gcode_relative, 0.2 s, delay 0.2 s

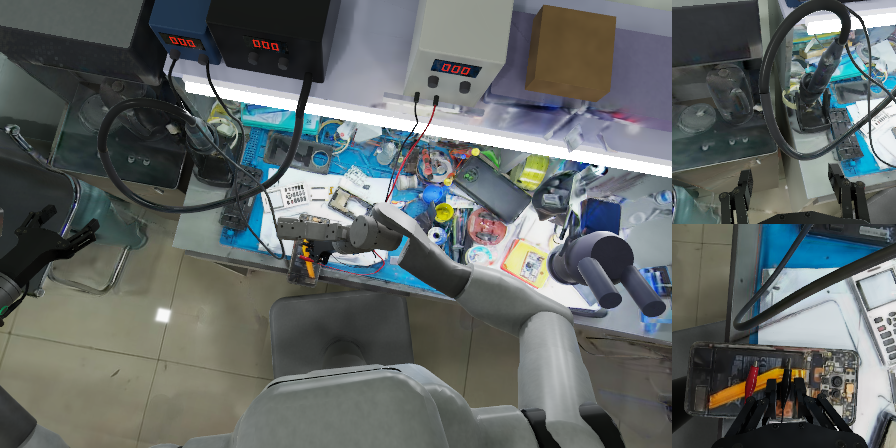R 317 50 29, 10 50 -86, 98 -19 0, 16. L 365 424 302, 73 -35 -58, -41 -91 4, 72. Camera 183 6 1007, 18 -2 -98, -11 -99 0

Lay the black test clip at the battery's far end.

T1 G91 G1 X-5.4 Y-11.9 Z17.9 A2.7 B-1.1 C-3.5 S16.5
